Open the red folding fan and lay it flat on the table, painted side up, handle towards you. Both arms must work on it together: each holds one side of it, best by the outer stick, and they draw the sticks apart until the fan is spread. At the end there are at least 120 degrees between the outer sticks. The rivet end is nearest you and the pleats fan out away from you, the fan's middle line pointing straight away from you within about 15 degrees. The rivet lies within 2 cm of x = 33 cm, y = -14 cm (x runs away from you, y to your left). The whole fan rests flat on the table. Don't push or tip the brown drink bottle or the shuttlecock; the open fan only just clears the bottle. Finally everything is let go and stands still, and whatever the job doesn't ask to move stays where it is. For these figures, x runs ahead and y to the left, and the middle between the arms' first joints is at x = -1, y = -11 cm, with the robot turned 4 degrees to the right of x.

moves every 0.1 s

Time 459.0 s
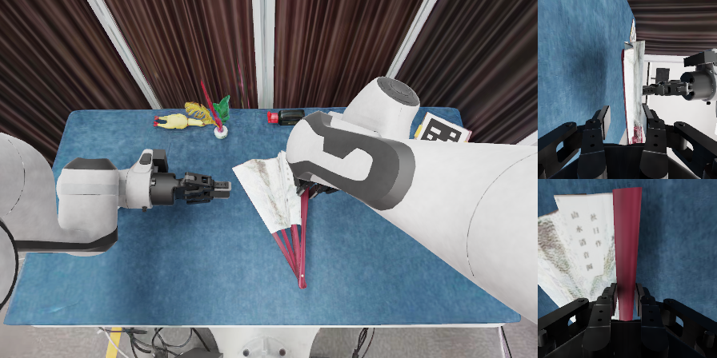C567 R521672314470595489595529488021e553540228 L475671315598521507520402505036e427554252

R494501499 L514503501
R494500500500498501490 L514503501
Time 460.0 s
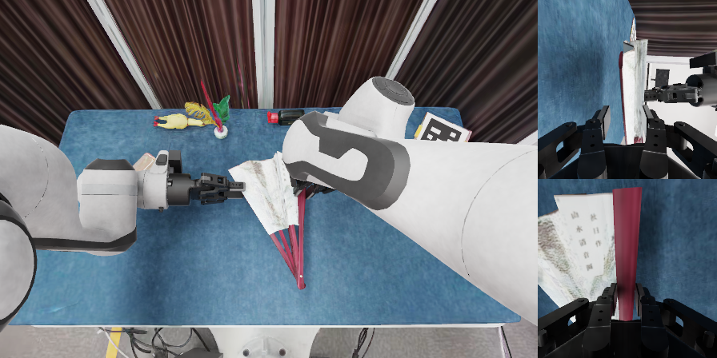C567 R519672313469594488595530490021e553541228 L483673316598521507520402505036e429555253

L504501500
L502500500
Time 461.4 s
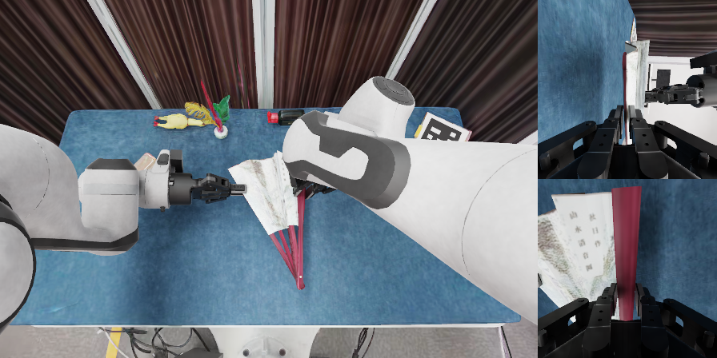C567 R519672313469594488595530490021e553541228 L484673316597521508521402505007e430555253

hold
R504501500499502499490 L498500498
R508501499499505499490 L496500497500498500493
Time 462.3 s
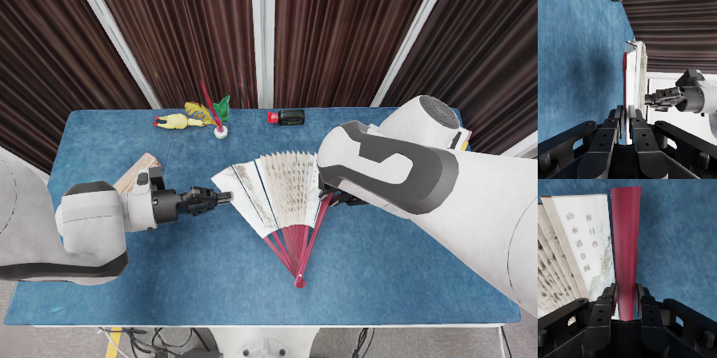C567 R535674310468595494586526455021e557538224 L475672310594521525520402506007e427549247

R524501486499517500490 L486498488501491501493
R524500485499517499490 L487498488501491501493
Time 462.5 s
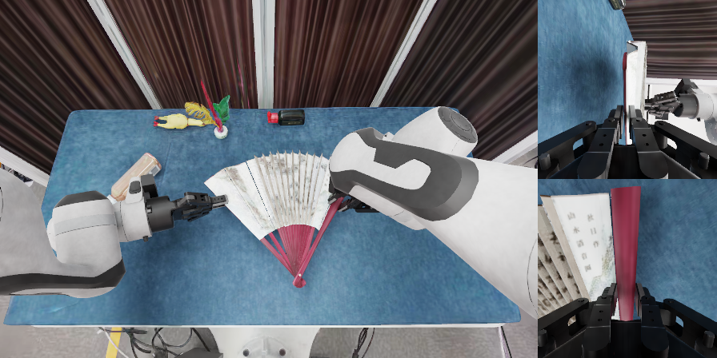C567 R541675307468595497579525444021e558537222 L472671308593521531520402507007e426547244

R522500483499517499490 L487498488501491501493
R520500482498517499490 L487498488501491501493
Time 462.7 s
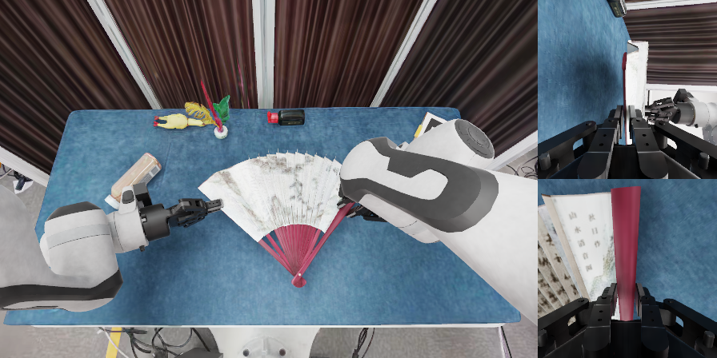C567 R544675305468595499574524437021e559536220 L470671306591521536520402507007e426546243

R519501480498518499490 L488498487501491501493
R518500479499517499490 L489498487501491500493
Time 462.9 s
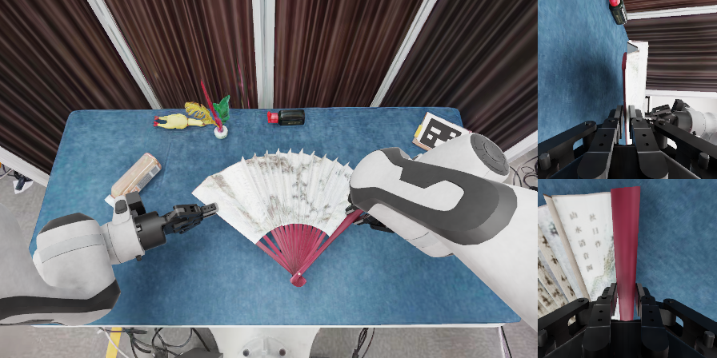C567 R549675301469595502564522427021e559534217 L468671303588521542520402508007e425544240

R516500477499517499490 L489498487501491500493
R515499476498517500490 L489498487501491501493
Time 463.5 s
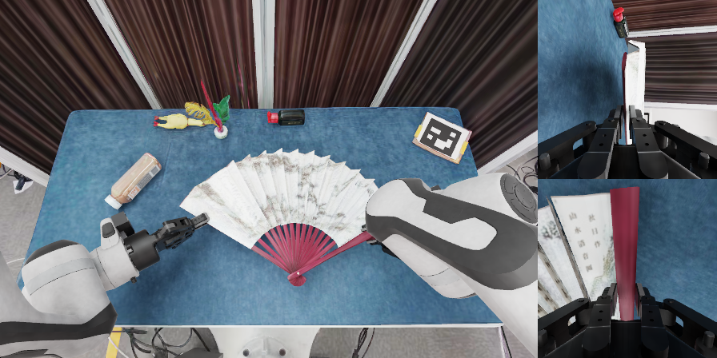C567 R556676290472596508541519411021e560531208 L463670297582521553519402509007e424541235

R503498490500505500490 L497499494501496500493
R501499493500504500490 L497499498501497501493
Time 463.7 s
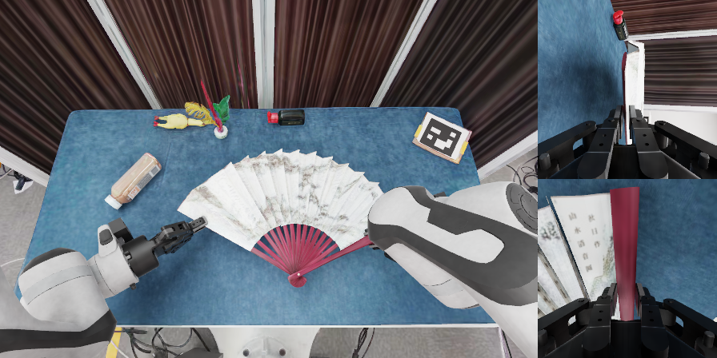C567 R558676287472596509536519409021e561531206 L462670295580520556519402509007e424540234

R502500492499505500490 L497500498500497501493
R502499490499506500490 L497500495500497501493
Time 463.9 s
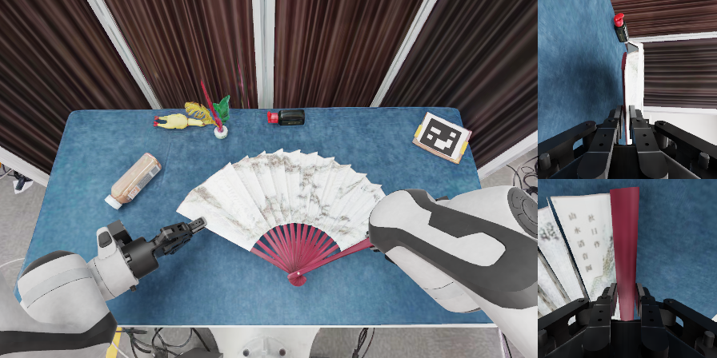C567 R559676286473596509532518407021e561531205 L462670294579521558519402509007e424540233

R501498492500505500490 L497499496500497501493
R501498493500504500490 L497499497500497500493
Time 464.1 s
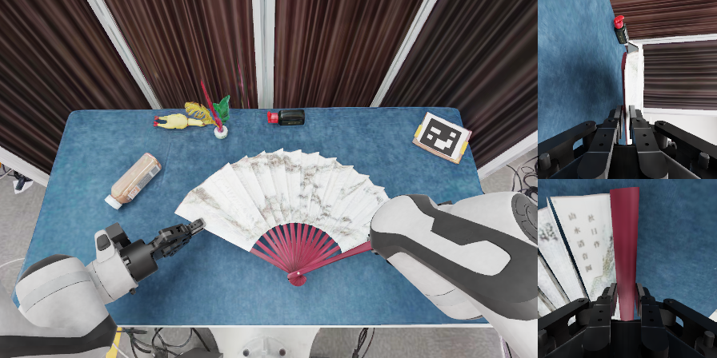C567 R559676284473596510529518406021e561530203 L461669294578521559519402509007e424539233

R500499495 L498500497
R500499495500503500490 L498500498500498500493
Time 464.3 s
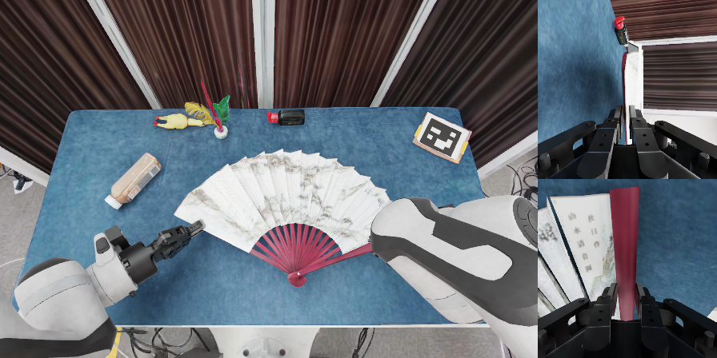C567 R559676283474596510527517405021e561530202 L461669293577521560519402509007e424539232

R500499494500504500490 L497500498
R500499495 L498500498
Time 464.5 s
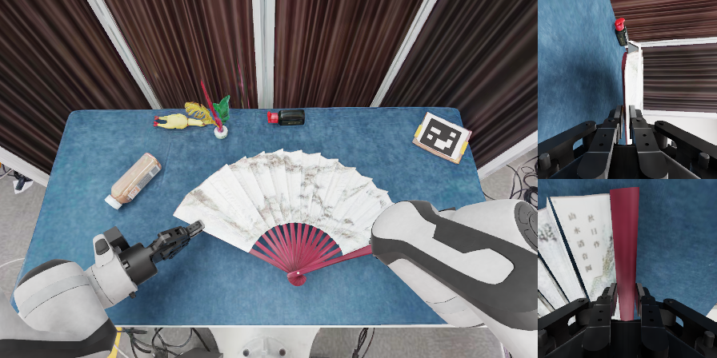C567 R560676282474596511524517405021e561530202 L461669293577521561519402509007e424539232

R499498498
R498499501
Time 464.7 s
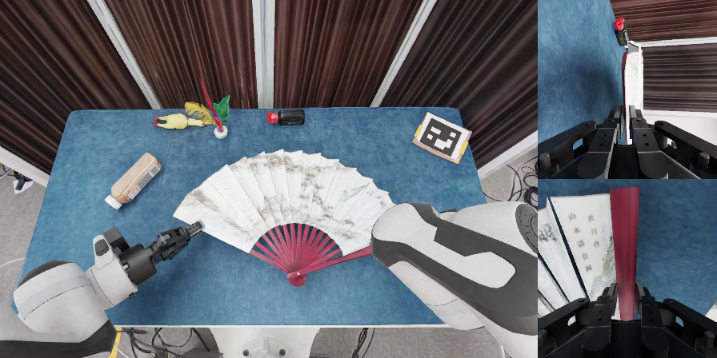C567 R560676282474596511524517405021e561530201 L461669293577521561519402509007e424539232

R498499500
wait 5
L500500499500499500523
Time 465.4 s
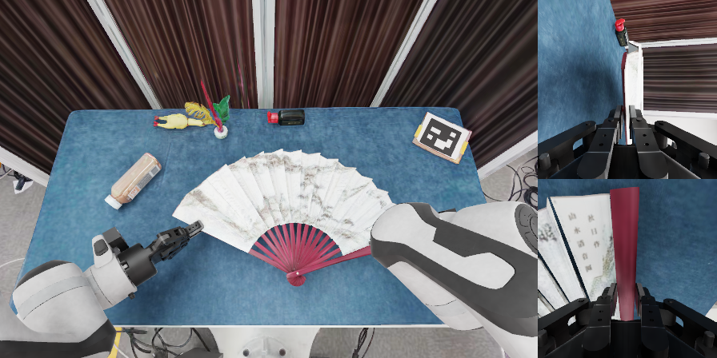C567 R559675282474596511524518405021e561530201 L460669293577521561519402510008e424539232

L499500499500499500523
L494498495500499500522
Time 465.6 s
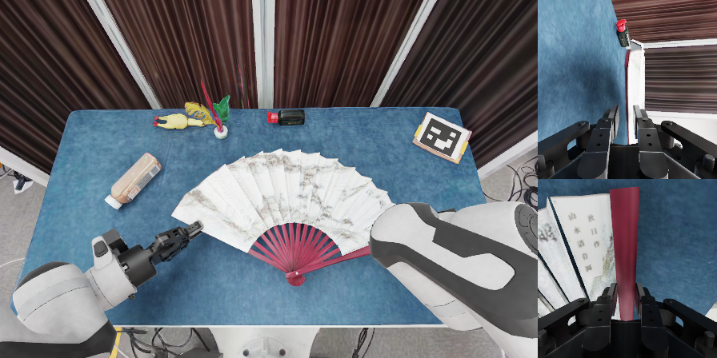C567 R559675282474596511524518405021e561530201 L460670292576521561519402510022e424539231

L489495492501500500512
R498504503 L478492485
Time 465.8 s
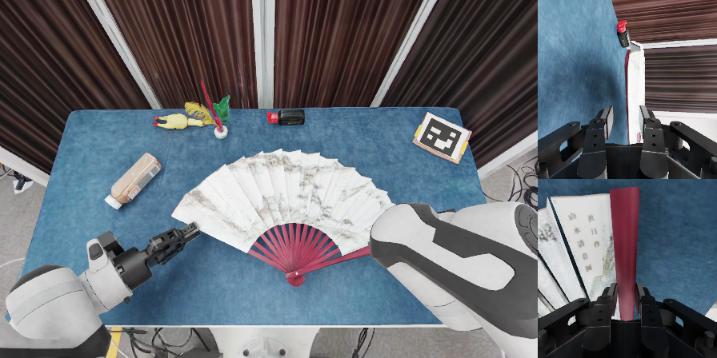C567 R559675282474596511524518405021e560530201 L457669290576522561520402510030e423538230

R493507508500499499490 L472489482
R493506508 L480491487
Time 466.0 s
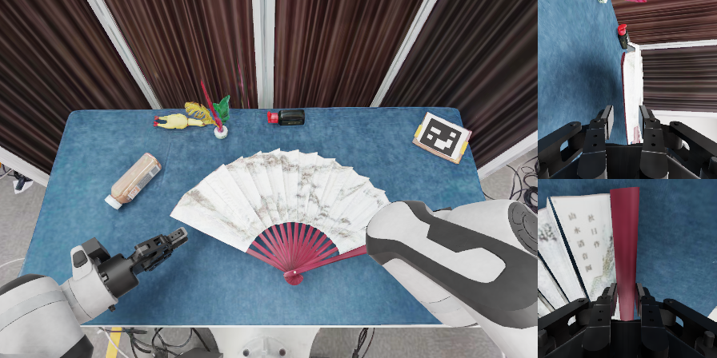C567 R557677283474596511525517405021e560530203 L451667287576522562520402510030e421537227

R489511512501498497490 L481487493
R486515515502497496490 L478484496
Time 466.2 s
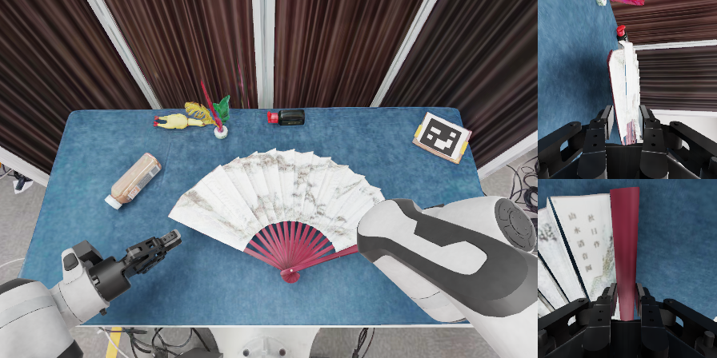C567 R555678285476596511527518405021e559531207 L448665286576521561520402510030e420536223

R485516515502497496490 L476484496
R488517513502497496490 L481480495500500499540
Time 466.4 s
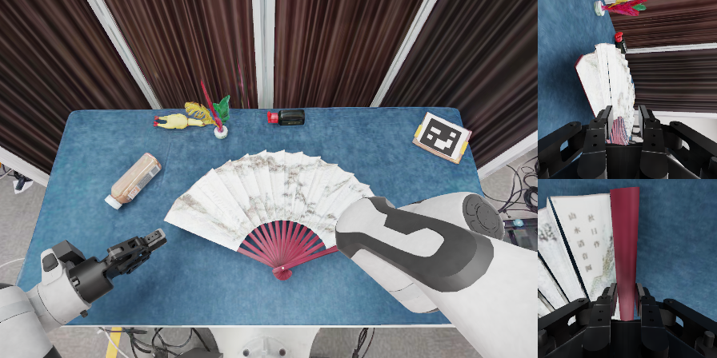C567 R552682288479597512530518406021e557533212 L442662285576521562519402510031e420534218

R493515511502497497490 L491478497500501499540
R492515509502498497490 L490477499500500500540
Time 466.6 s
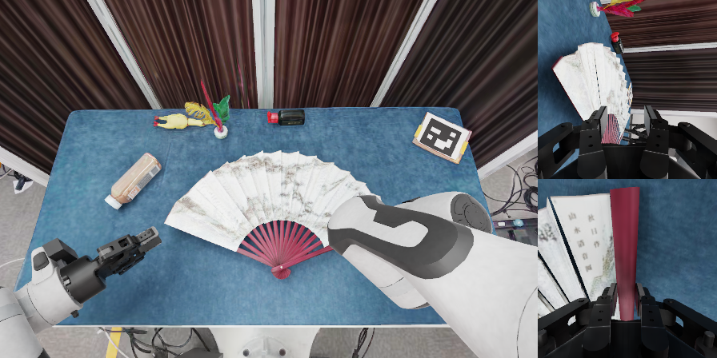C567 R550685290481597513532519407021e556534216 L440657285576521561519402509047e421532213

R493514507 L493480498500500500540
R497509504501499499490 L498484498500500499534
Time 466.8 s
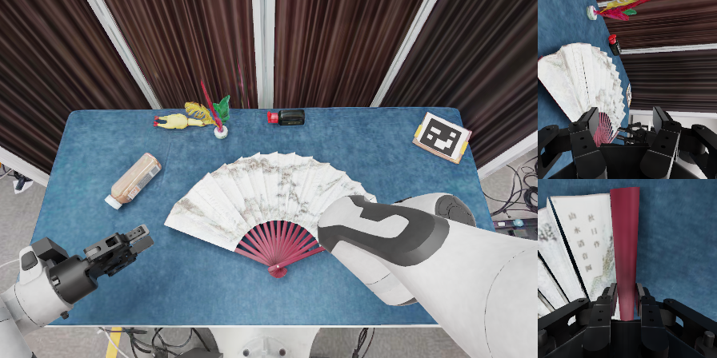C567 R549687291482597514533519408021e555536220 L439653284576521562520402510065e423531207

R499508503 L499485499500500499524
R500508503500499499490 L498488499500500500515
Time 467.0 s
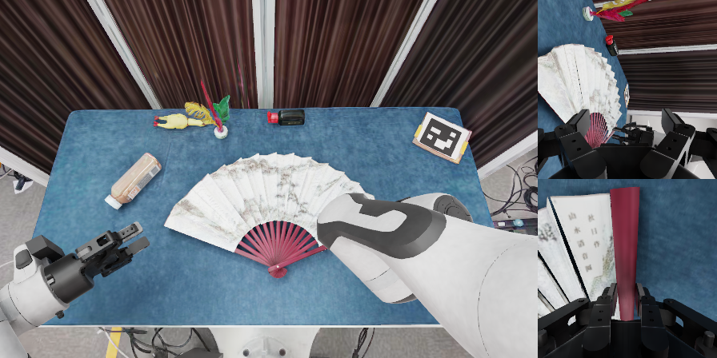C567 R549689291482597513534519408021e555537221 L439650285576521562519402510082e424530204

R499506502 L499492498500501500506
R499503502 L500493499
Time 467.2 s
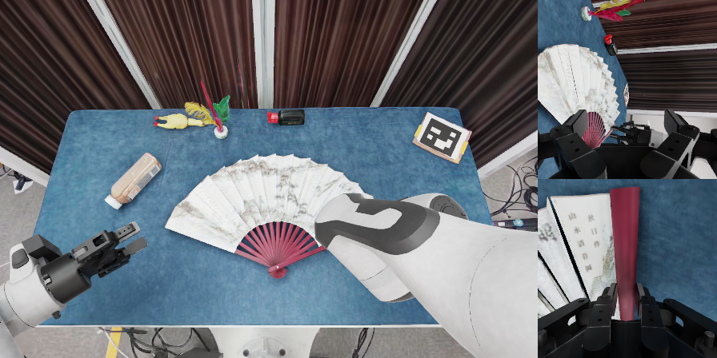C567 R549690291482597513534519408021e555537222 L439649284576521561520402510085e425529201

R500502502 L500493499
R500503501 L500491499
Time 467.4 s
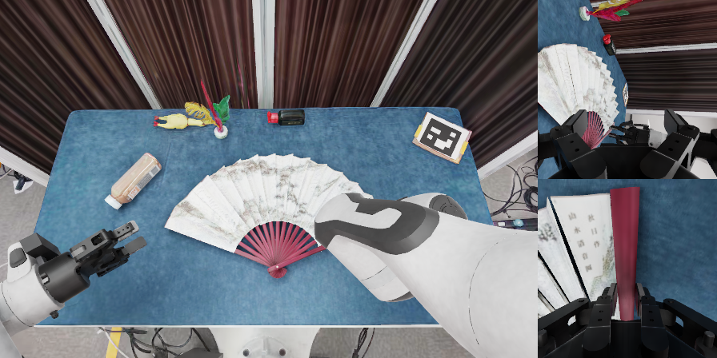C567 R549690292482597513534519408021e555537223 L439648284576521561520402510085e426529200

R500504501 L500492499
R500504501 L500492499
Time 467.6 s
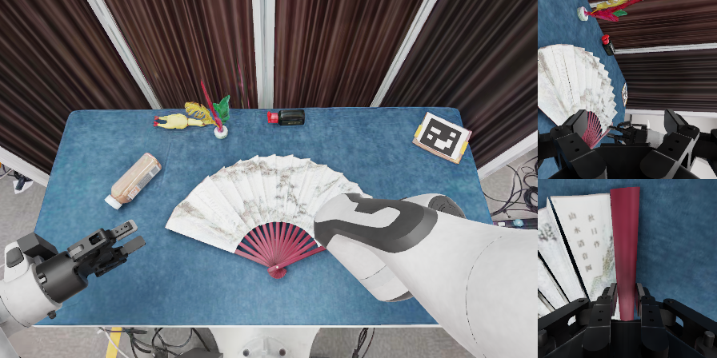C567 R549690291482598513534519408021e555538223 L439646284576521561520402510085e427529198

R500503502 L500495499
R500502501 L500498498
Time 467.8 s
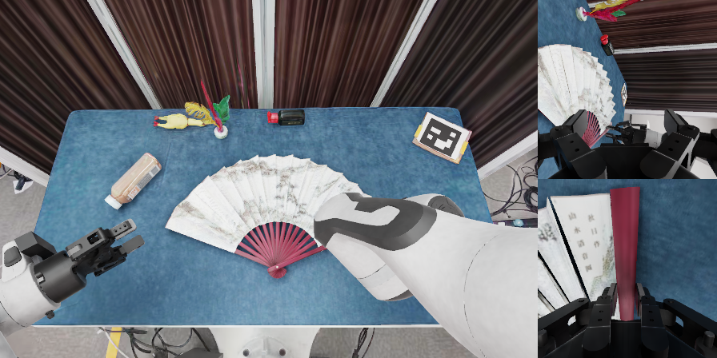C567 R549691292482598513534519408021e555538224 L439645284576521561520402510085e427529196

hold
hold
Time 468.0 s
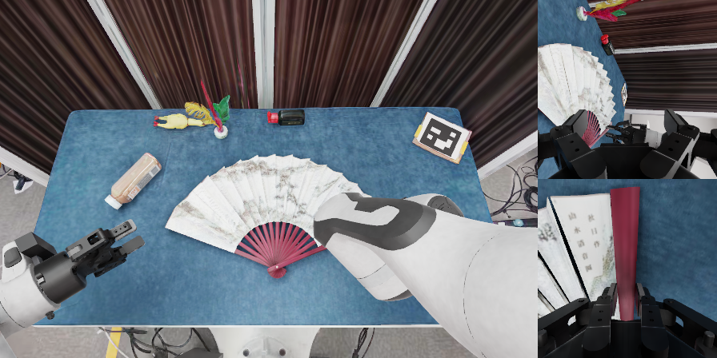C567 R548691292482598513534519408021e555538224 L439645284576521561520402510085e427529196

hold
R501500501501500500514
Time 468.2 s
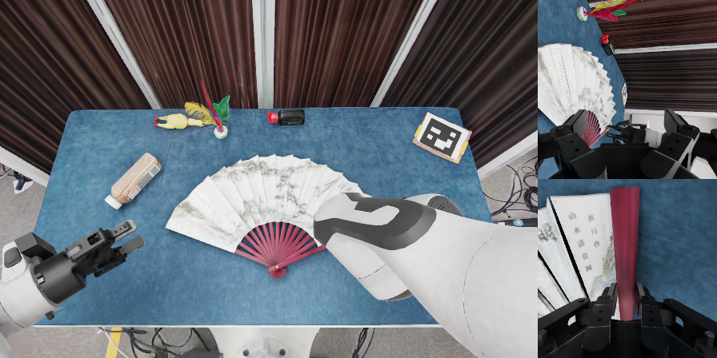C567 R549691292482597514534519408021e555538224 L439645284576521561520402510085e427529196

R500500501501500500507
R501494499500500500507
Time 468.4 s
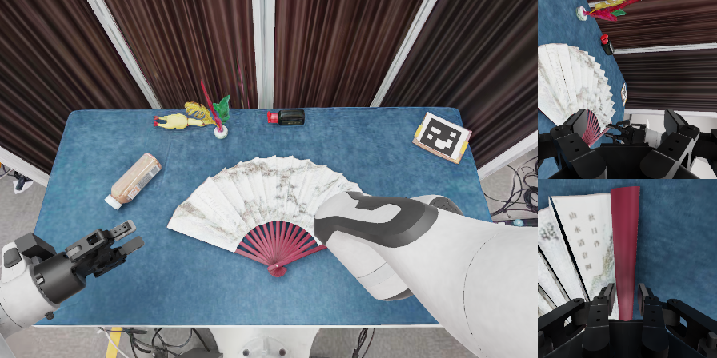C567 R549691292482597514534520408028e555538223 L439645284576521561519402510085e427529196

R502489498
R504476496500500500540
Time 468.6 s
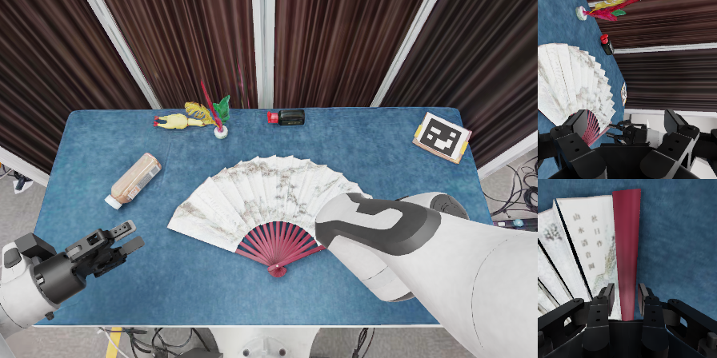C567 R549688292482597514534519408030e555536220 L439645284576521561519402509085e427529196

R506467493500500500540
R507459491500500500540
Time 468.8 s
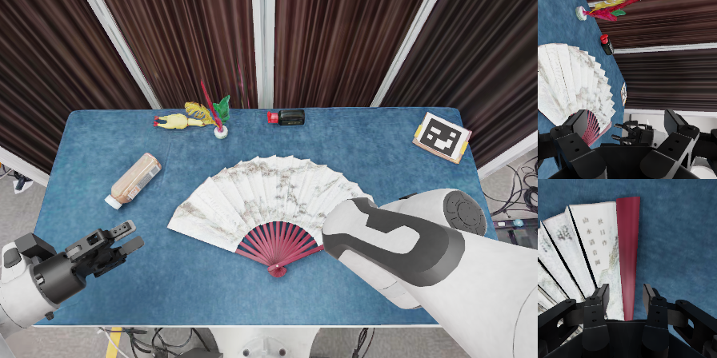C567 R550681291482597514534520408044e557533212 L439645284576521561519402509085e427529196

R508457491499500500540
R507464492499500500537
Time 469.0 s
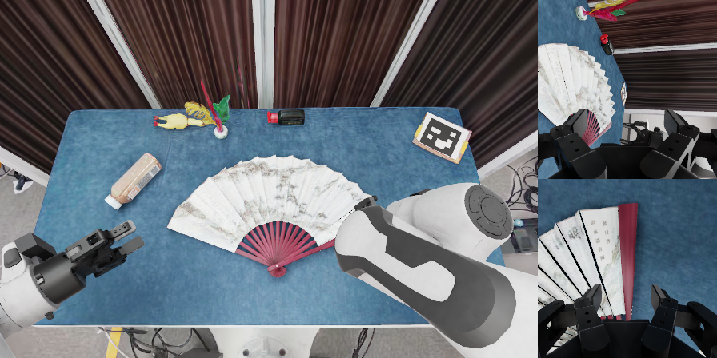C567 R552672290482597514534520408061e559530202 L439645284576521561519402509085e427529196

R506472494499500499529
R503488496500500499520
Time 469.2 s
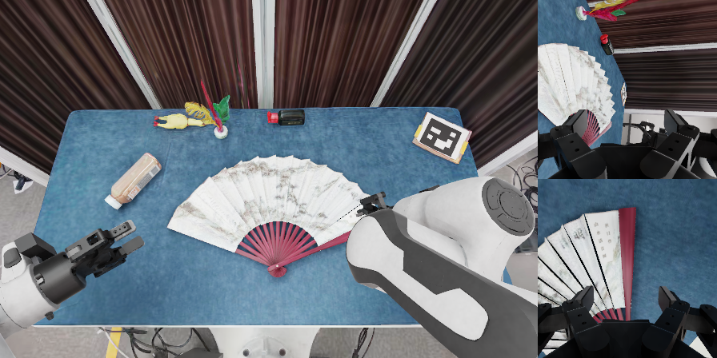C567 R553667289483597514534519408077e560529196 L439645284576521561519402509085e427529196

R500497497500500500512
R499502498
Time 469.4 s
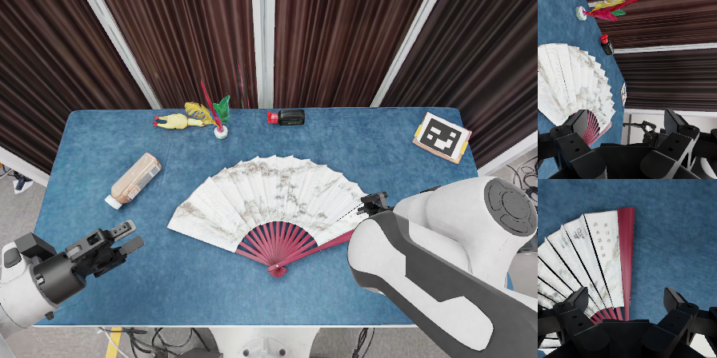C567 R553667288483598514534519408085e560529195 L439645284576521561519402509085e427529196

hold
hold
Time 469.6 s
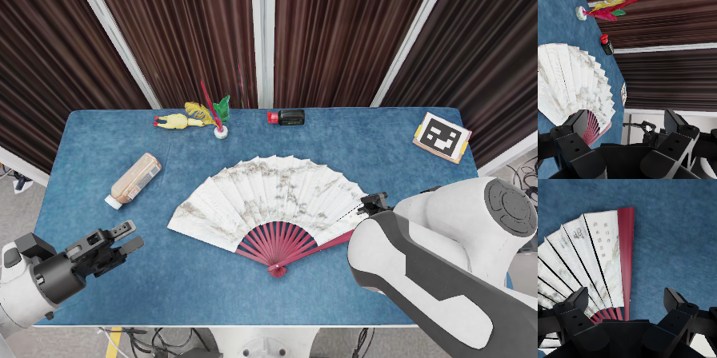C567 R553667288482597514534519408085e560529195 L439645284576521561519402509085e427529196

hold
hold
hold
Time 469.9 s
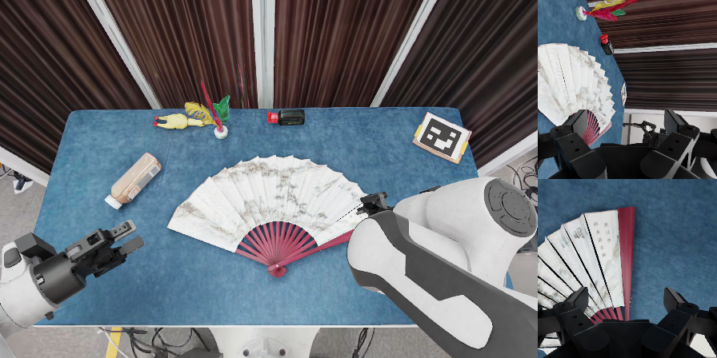C567 R553667288482597514534519408085e560529195 L439645284576521561519402509085e427529196

hold
hold
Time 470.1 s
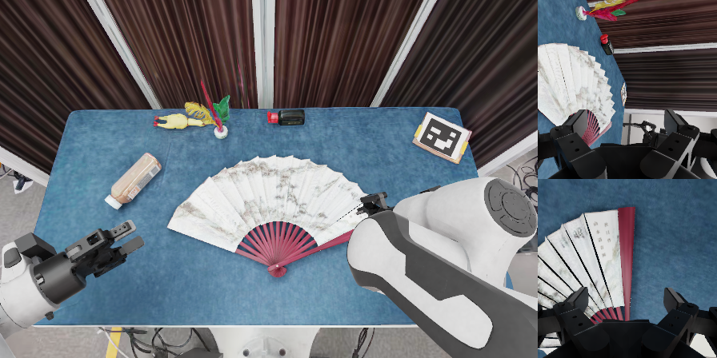C567 R553667288482597514534519408085e560529195 L439645284576521561519402509085e427529196

hold
hold
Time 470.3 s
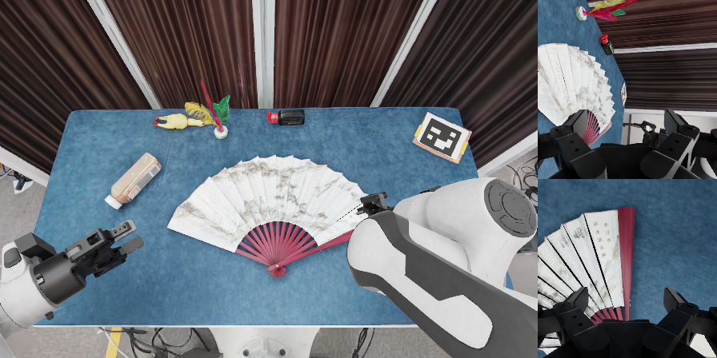C567 R553667288482597514534519408085e560529195 L439645284576521561519402509085e427529196

hold
hold
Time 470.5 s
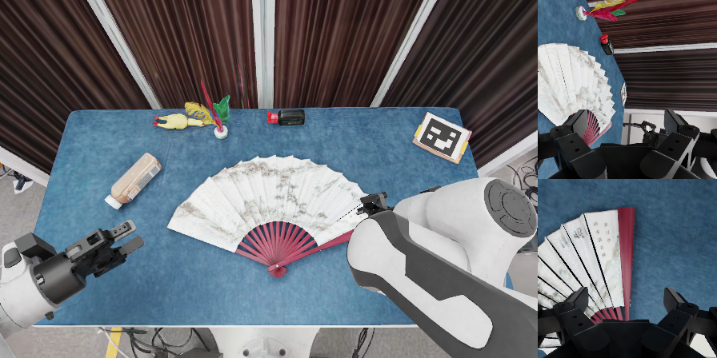C567 R553667288482597514534519408085e560529195 L439645284576521561519402509085e427529196

hold
hold
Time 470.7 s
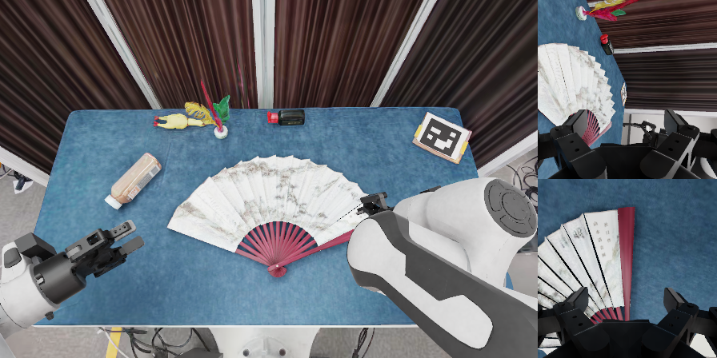C567 R553667288482597514534519408085e560529195 L439645284576521561519402509085e427529196

hold
hold
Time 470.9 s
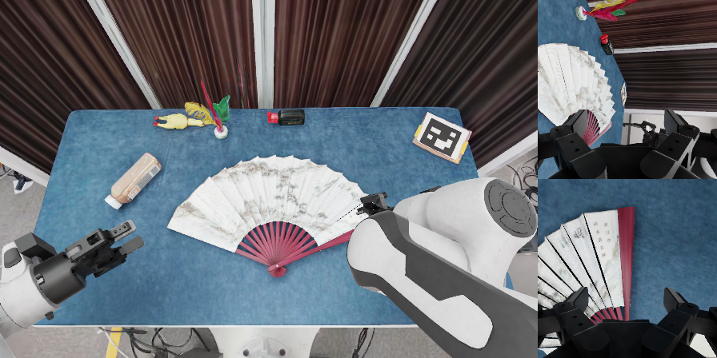C567 R553667288482597514534519408085e560529195 L439645284576521561519402509085e427529196

done
